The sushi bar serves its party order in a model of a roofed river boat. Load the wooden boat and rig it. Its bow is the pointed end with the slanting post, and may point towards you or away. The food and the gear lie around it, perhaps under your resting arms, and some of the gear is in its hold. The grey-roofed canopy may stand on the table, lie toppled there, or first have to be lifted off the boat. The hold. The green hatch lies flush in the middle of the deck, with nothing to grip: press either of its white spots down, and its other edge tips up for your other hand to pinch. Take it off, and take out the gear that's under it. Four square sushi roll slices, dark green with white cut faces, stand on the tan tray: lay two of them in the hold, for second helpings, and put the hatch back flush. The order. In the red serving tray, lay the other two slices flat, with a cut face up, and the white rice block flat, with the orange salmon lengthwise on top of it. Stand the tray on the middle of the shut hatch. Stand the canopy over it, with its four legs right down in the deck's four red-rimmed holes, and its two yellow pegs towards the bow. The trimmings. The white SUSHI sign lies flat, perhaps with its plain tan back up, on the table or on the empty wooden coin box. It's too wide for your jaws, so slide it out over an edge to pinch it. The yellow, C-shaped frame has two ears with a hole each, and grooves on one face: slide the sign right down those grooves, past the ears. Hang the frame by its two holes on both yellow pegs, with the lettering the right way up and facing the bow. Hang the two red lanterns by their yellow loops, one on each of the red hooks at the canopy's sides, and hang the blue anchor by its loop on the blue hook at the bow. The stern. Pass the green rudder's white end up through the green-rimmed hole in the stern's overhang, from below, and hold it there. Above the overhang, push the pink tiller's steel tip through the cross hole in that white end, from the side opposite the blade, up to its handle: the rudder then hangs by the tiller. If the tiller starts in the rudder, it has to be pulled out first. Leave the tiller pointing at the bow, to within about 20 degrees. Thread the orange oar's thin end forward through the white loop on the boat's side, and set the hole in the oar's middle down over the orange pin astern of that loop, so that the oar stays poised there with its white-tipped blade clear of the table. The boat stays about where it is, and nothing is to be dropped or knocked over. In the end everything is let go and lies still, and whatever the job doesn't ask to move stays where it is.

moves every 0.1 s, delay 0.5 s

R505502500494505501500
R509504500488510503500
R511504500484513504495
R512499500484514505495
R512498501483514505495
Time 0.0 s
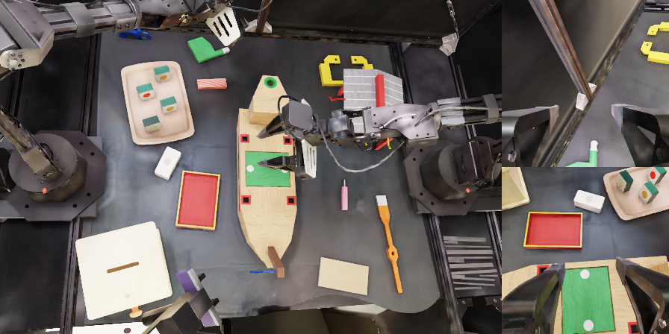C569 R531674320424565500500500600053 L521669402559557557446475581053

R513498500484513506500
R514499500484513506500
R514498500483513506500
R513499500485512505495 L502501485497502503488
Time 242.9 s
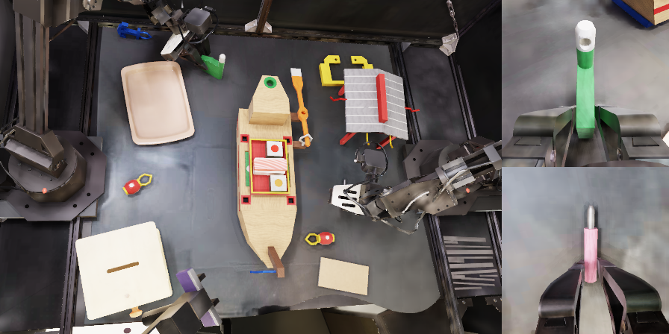C569 R595715307502597526600500490012 L508711392568564465547499588015

R503501502
R502501502
R502501502
R502501502
R502501502
R502501502
R503502502
R503501502
R503501502
R503501502
R503501502
R503502502
R502501502
R502501501
hold
R503502501
R500482503500498498490 L506486497500502500490
R497462504499497498490 L511473493500503500490
R487457510497492499490 L522473487501506499490
R479463515496487500490 L535477483502509498490
R478474516496488500490 L536484484502509497490
R477476518496488501490 L536488483501508498490
R476476519497485501490 L537492483501508498490
R479478519497487502490 L535495484500508498490
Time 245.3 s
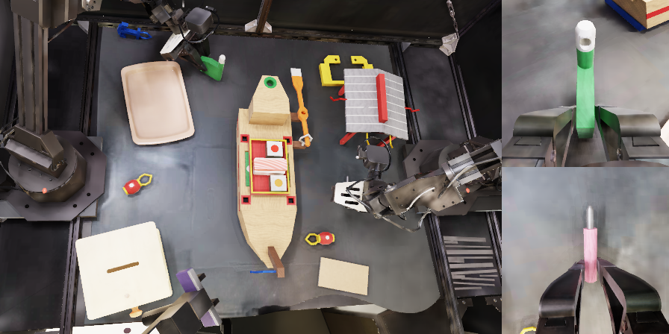C569 R595708308504596526600497494012 L509708389566565462549502587015

R478476521497486502490 L524497490500505498490
R477474524497484503490 L513496498
R480477523498487502490 L507496503
R481475525499488503490 L506496504
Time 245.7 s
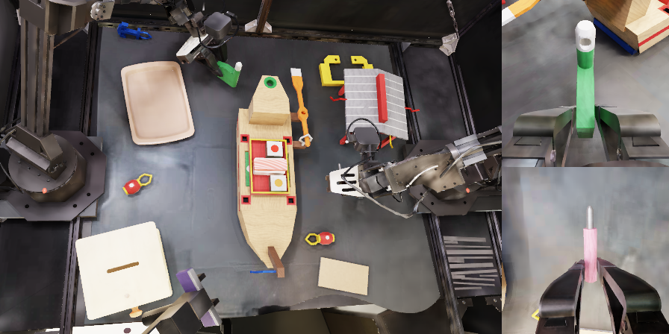C569 R588700313502598522599496512012 L519704383562565456558500582015

R479473527499485504490 L506496505
R482476525500487504490 L506496504
R481476527500487504490 L506496504
R479475529501485504490 L506496505
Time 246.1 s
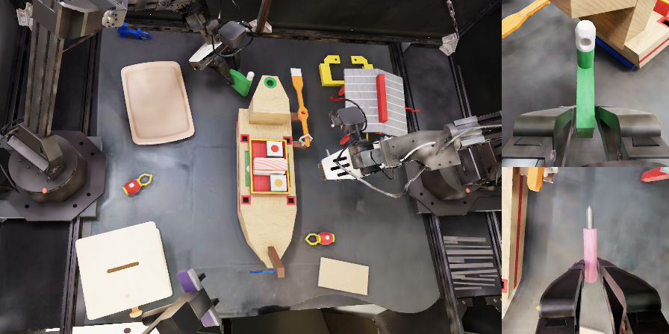C569 R581694320498598519595496531012 L525704378559565452563500577015

R480477529501487504490 L506496505
R479480531501488504490 L504497504
R477484534502487503490 L504497503
R477485533502487503490 L504497504
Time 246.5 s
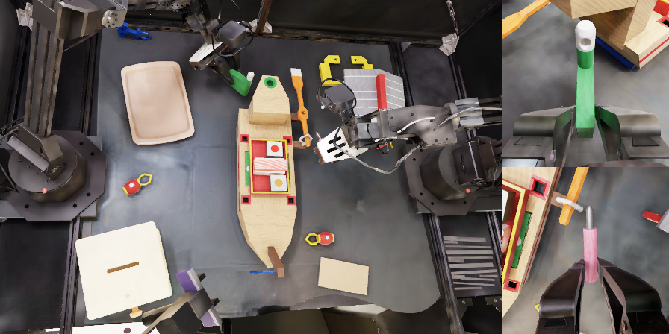C569 R575688329494598517588498547012 L525704378559565452563500577015

R483488523502491503490 L504497503
R485490520502493503490 L504497503
R484492518502493503490 L504497503
R485493519502494503490 L504498502
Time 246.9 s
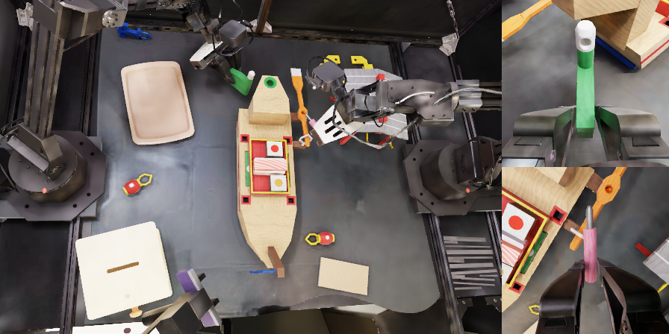C569 R569682338488598516578500562012 L526704379559565452563500578015

R486493517501496503490 L504496503
R488494514501496502490 L503498503
R490494512501497502490 L504497503
R490492510501497503490 L503498502
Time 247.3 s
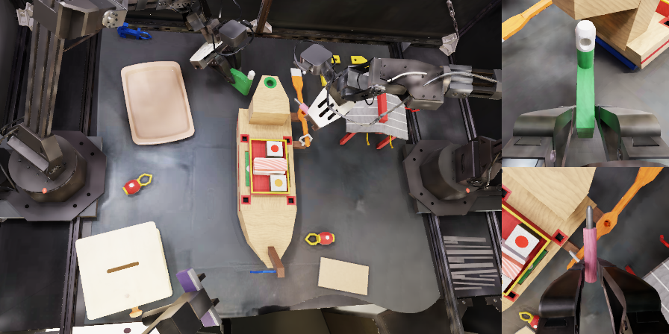C569 R563679346485597516570499571012 L526704379559565452563500578015

R490493509501497503490 L503497503
R490493510501497503490 L503497503
R491493511501497502490 L504498502
R492493508501498502490 L504497502
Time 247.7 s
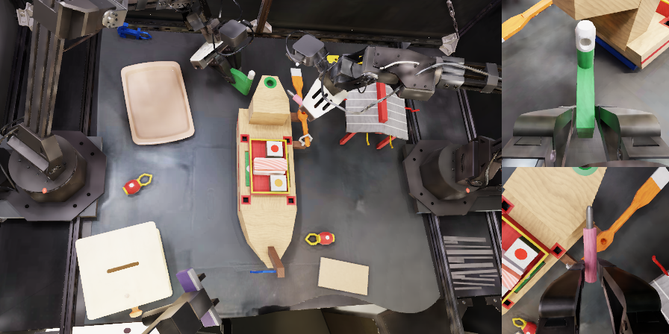C569 R560679351483597517566499575012 L526704379559565452563500578015

R494494505 L503498502
R496494503 L504497503
R496494502 L503497503
R496494502 L504497503
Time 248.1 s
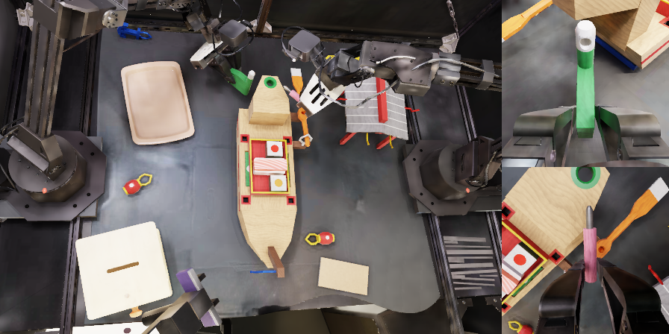C569 R558678353482597517563498577012 L526704379559565452563500578015

R496494502 L503497503
R496494503 L503497503
R496494503 L504497502
R496494503 L504497503
R496495502 L503497503
R497495502 L504498502
R496495502 L504498503
R496494502 L502498503
R496494502 L502498501
R497495502 L502498501
R496494502 L502498501
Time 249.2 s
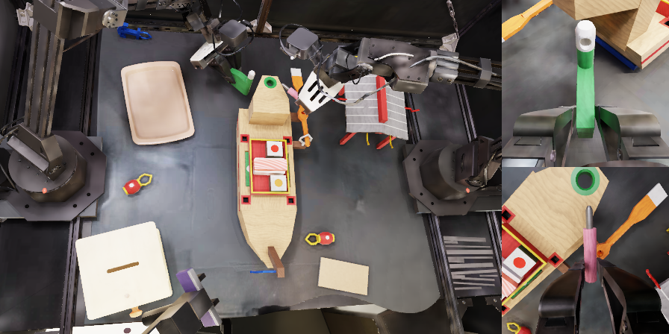C569 R558678354482597517563498578012 L526704379559565452563500578015

R497494502 L502498501
R496495502 L501499501
R496494502 L502497501
R496494502 L502499502
R497495502 L502498501
R496494502 L502499501
R496494502 L502498501
R496494502 L502498501
R497495502 L502498501
R496495502 L502498501
R496494502 L502498502
R497495502 L502498502
R496494502 L502499501
R496494503 L502498502
R496494503 L502499501
R496494503 L506505499
R496495503 L510510497
R496494503 L512514491
R496494502 L513513484500500500490
R496495502 L515509482
R496494502 L514507481
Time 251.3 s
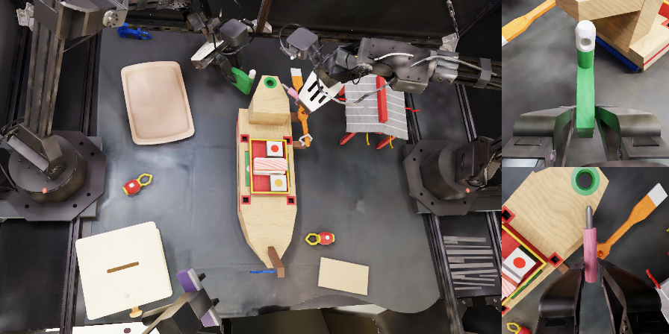C569 R558678354482597517563498578012 L527704379560564452562499578015

R497494503 L509503486
R497496502 L510498489500501500490
R498497501 L512491492501500499490
R498498501 L510491494
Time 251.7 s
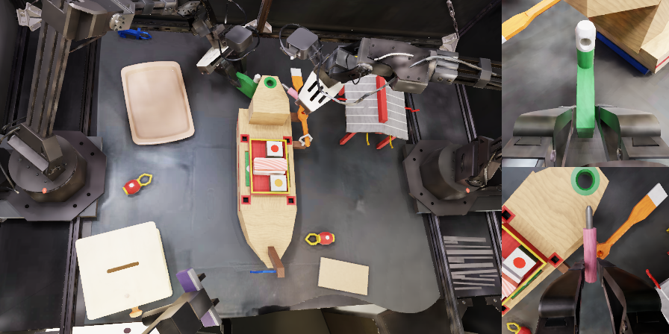C569 R558678354482597517563498578012 L531707378561564453561499579015

R498497501 L507492497
R498498501 L503495499501501500490
R498497501 L500499500
R498498501 L499500499
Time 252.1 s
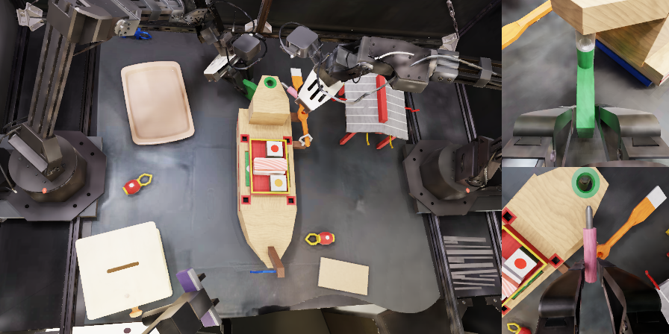C569 R557678355481597517563498578012 L535707374561564453562499579015

R498498501
R498498501 L500500498
R499497500
R499498501 L500500498
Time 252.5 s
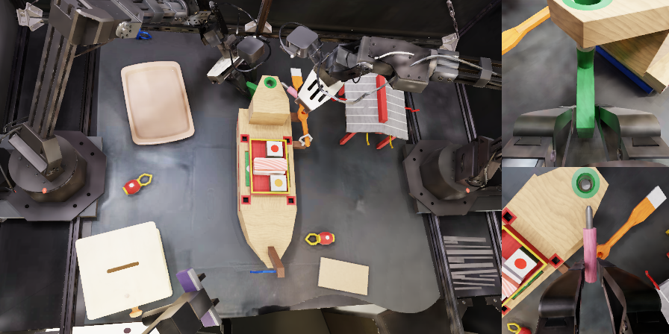C569 R557678355481597517563499578012 L537707373561564453562499578015

R499498501 L499500497
R499498500 L499499498
R498498501
R498498500 L500500498
R499498500 L499500497
R499498500
R499498501 L500500498
R499498500 L499500497
R498498500 L500500498
R499498501 L499500498
R499498500 L500491498
L501483499
R499498500 L502479499
L503476498502502498490
L503477499502501498490
R499497501 L502479500502501498490
L502480501502501498490
L501480500
L502479501
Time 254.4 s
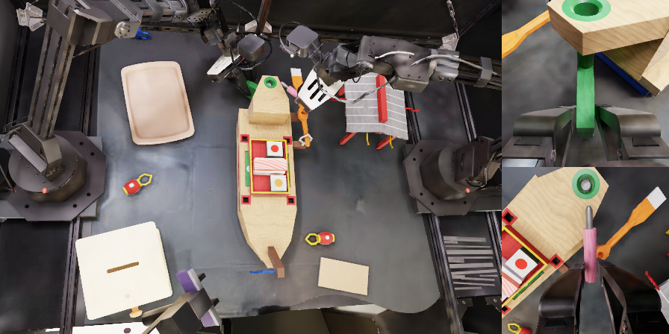C569 R557677355481597517563499578012 L536705372560564452562501578015

L502478501
L502483499
L501487500
L501492500502500499490
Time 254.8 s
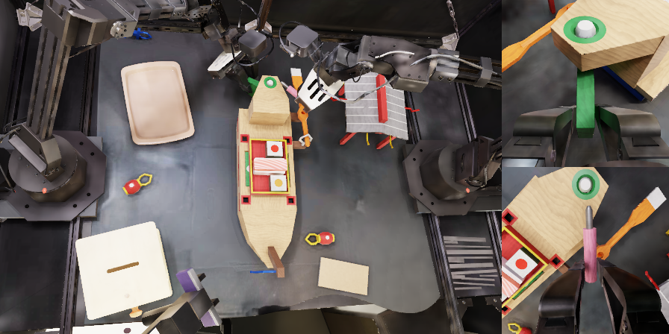C569 R557677355480597517563499578012 L536701372560564452562500578015

L499496501
L500495501
L499495499
L499495499
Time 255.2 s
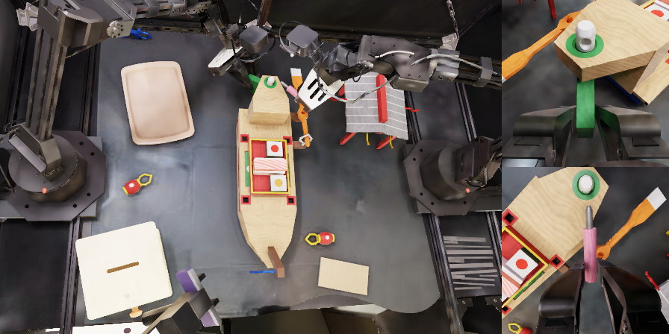C569 R557677355480597517563499578012 L536698372560564452563500578015

L500495499
L499495500
L500494499
L500494500
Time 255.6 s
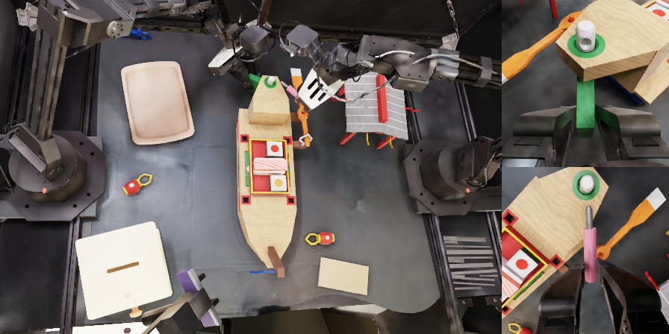C569 R557677355480597517563499578012 L536698373560564452562500578015

L499495499
L499495499
L500494499
L499494499
L500494500
L500494499
L500494499
L499495500
L499495499
L499495500
L499495499
L499495500
L499495499
R501508500 L500495499501500500490
R502514501500499501490 L500495499
R503517500 L500497500
R505516500 L500496499
R504513501 L500497499
R501512503500499499490 L500496500
R500512504 L500496499
R501514503499499499490 L500496499
R503514502 L500497499
